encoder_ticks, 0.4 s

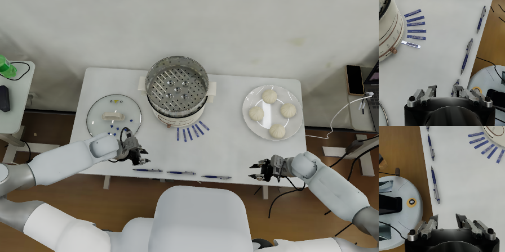R joints 52 11 -120 106 39 -7 -40, 339 -280 127, 8 49 -87, 99 -16 0, 35. L joints -36 -21 99 -115 -57 31 20, 367 184 137, 15 -39 -91, -93 -36 0, 35. Camera 59 -9 1381, 35 1 -93, 7 -100 1
2645,2170,684,3250,2491,1972,1590,35,1635,1804,3173,734,1404,2402,2275,35

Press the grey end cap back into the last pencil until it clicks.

done
